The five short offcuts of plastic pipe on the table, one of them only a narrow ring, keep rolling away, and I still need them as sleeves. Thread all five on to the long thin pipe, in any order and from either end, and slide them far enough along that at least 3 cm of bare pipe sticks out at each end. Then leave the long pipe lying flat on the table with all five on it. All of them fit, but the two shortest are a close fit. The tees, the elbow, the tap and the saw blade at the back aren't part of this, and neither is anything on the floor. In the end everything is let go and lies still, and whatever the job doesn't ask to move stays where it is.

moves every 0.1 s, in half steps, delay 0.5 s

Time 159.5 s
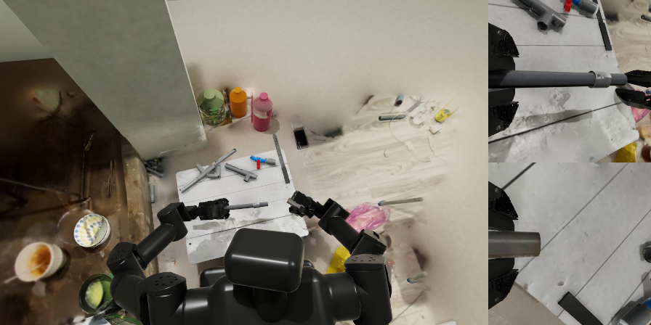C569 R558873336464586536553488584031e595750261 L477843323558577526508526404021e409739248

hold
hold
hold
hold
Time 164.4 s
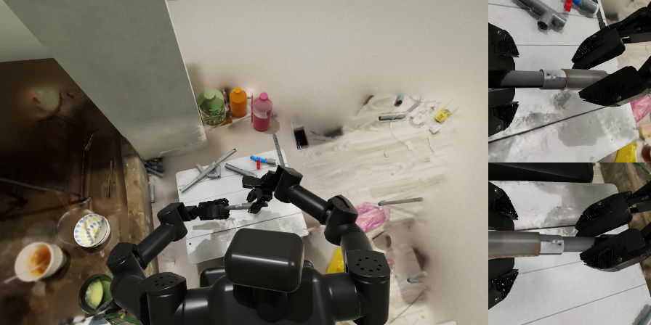C569 R500843324453584473491526596031e574742284 L477843323558578526508526404021e409739248

R500500500499498503528
R500500500499498503528
R502500499500500500525
R500498500500502500512
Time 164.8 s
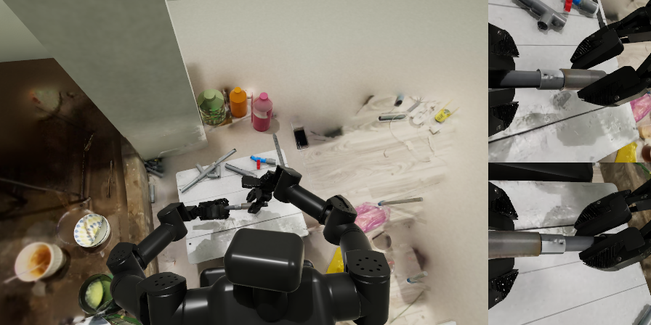C569 R500843324454585473491526596031e573741284 L477843323558578526508526404021e409739248

hold
hold
hold
hold
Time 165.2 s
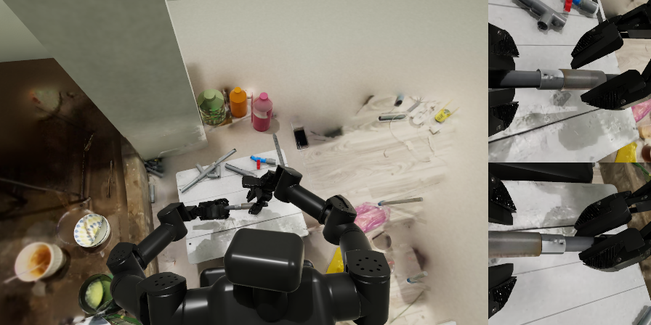C569 R500843324453584473490526596055e573741285 L477843323558578526508526404021e409739248

R508488504
R515474507
R537454512 L503502497497498499490
R552438513 L506506493
R578444503 L526524467491494499490
R589454488 L542544441484490497490
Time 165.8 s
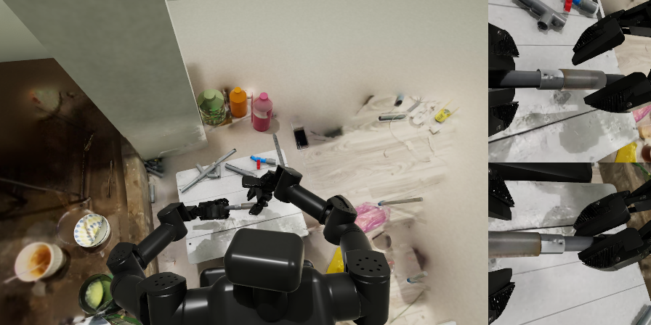C569 R501842324453584473491526596058e576741284 L477843323558578526508526404021e409739248

R603470472 L560558422479488495490
R601476468 L561566419477486496490
R601480466 L557576423476486498490
R601480466 L550582430476486498490
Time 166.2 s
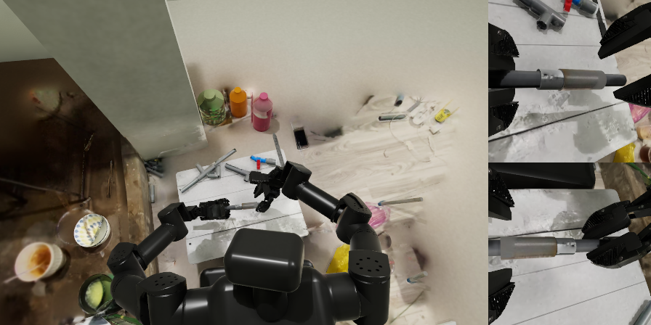C569 R512832326453584474491526596058e589738283 L478845322557578526511524404021e410740247

R587484469 L533580451482490498490
R572488475 L518578468489494498490
R535494485 L503558484494498500490
R513498495 L498540490
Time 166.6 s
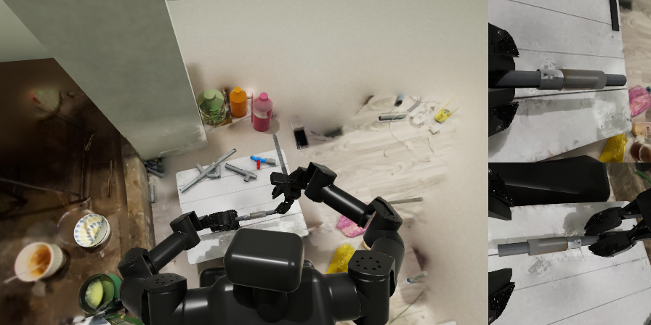C569 R534827321453584474492526596058e607733277 L490857308557580520521509403021e418746244

R497498497 L496522500
L497516497
L499508496
L498504494
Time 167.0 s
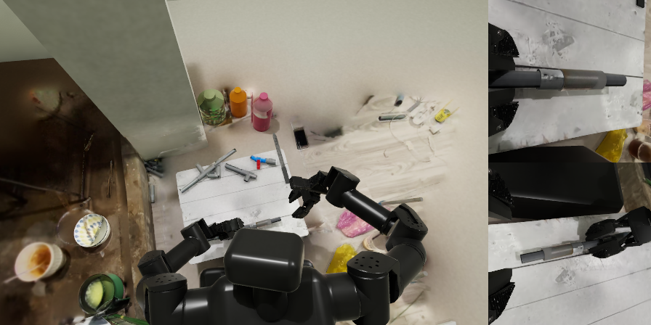C569 R549825316453584473492526596058e618729271 L495871301558580515526499404021e429752245

L496502495
L496502495
L498502494
L498504494
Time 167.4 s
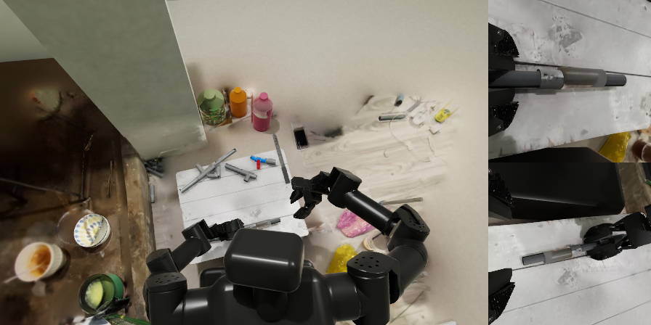C569 R548825316453584473491526596058e619728271 L495874301558580516527500404021e434753247

L496504495
L496504495
L498502494
L498502494
L499502496
L497502497
L497502497
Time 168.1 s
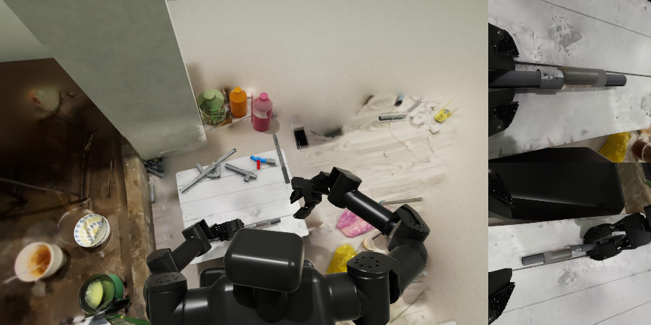C569 R548825316453584473491526596058e619728271 L495874301558580516527500404021e434753247

L497502497501500502529
L497502497501500502529
L499502496500500500526
L498504494498500501512
L498504494
L500502496
hold
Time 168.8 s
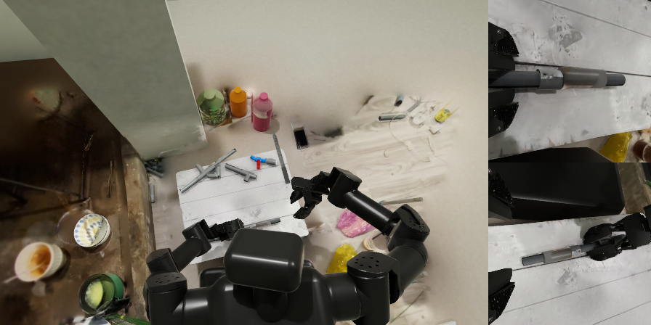C569 R548825316453584473491526596058e619728271 L495874301557580516526500404037e434753247

hold
L499500496
L497498497
L482480492
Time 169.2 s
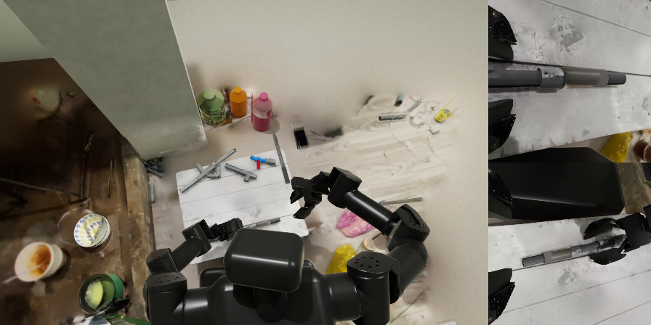C569 R548825316453584473491526596058e619728271 L495874301557581515526500404048e434753247

L470462488
L461436481
L463418475
L469406469
L473402467
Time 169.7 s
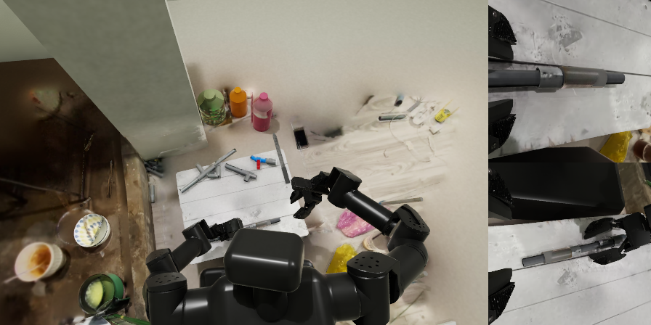C569 R548825316453584473491526596058e619728271 L494872301557581515526500403048e429752245

L480400465
L482400464
L489422470
L492442478
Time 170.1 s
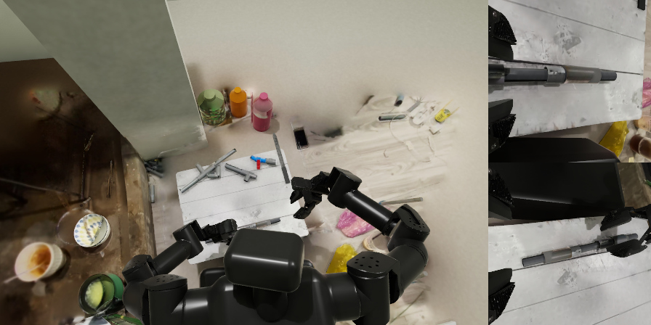C569 R548825316453584473491526596058e619728271 L487857296557581515527500404048e413745238

L495472487
L498492494
hold
hold
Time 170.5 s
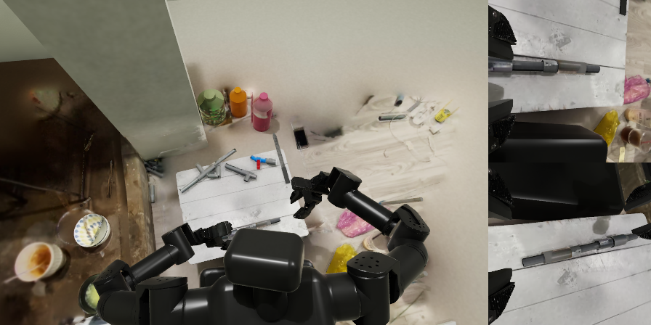C569 R548825316453584473491526596058e619728271 L484838290557581515526500404048e401735232

hold
hold
hold
hold
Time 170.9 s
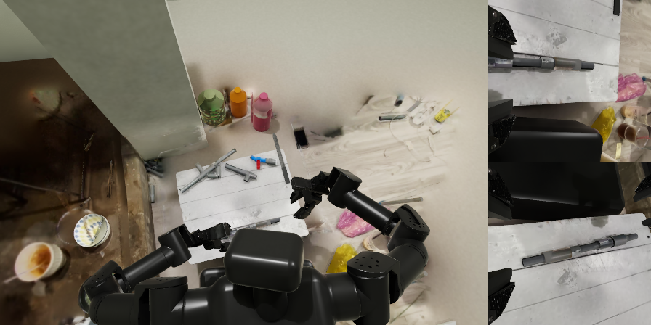C569 R548825316453584473491526596058e619728271 L483835289557581515526500404048e398732231

hold
hold
hold
hold
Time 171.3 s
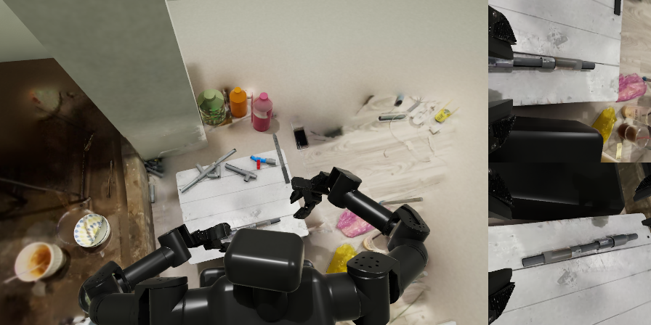C569 R548825316453584473491526596058e619728271 L483835288557581515526500404048e398732231

hold
hold
hold
hold
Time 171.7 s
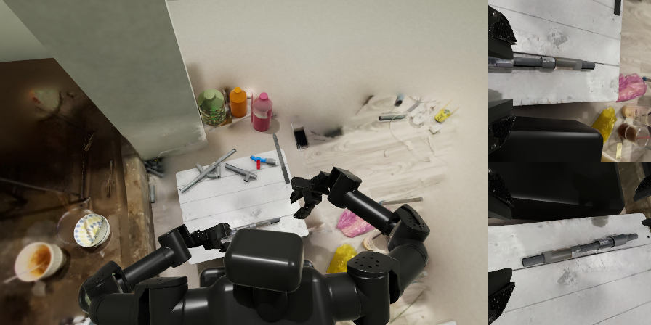C569 R548825316453584473491526596058e619728271 L483835288557581515526499404048e397732231

hold
hold
hold
hold
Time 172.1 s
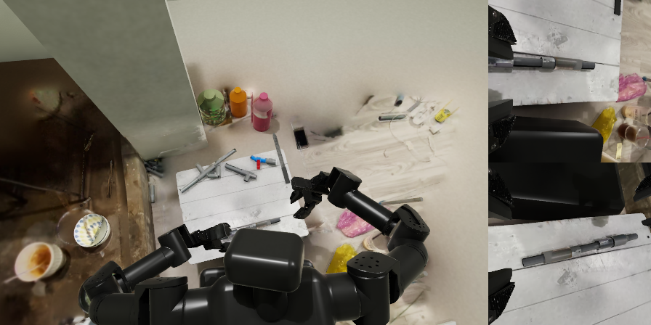C569 R548825316453584473491526596058e619728271 L483835288557581515526499404048e397732231

done
